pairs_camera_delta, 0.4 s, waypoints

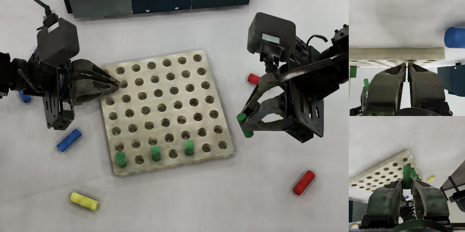R 104 4 677, -61 43 66, -17 75 -64, 12. L -100 -47 765, 82 8 57, -20 -89 41, 2. Camera 702, 0 -42 -91

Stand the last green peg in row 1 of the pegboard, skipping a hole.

R: position x=-12 y=+18 z=+7 rotation rx=+6.6 ry=-16.2 rz=-4.8 grip=-12 | L: position x=+0 y=+12 z=+7 rotation rx=-1.5 ry=-1.6 rz=+0.7 grip=+1
